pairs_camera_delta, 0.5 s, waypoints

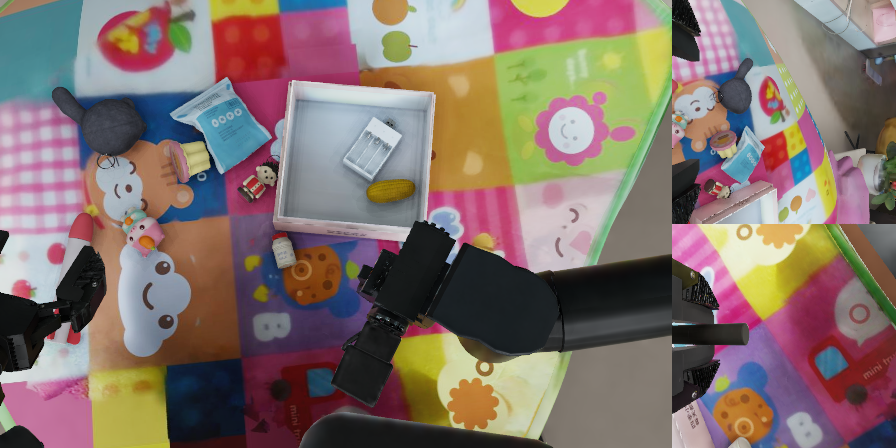R 73 97 1036, 0 21 98, -89 -45 10, 19. L -306 11 906, 14 -66 74, 98 18 -3, 82. Camera 1133, 0 -22 -98

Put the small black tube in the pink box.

R: position x=-14 y=-174 z=+51 rotation rx=+0.6 ry=+3.6 rz=+18.0 grip=-19
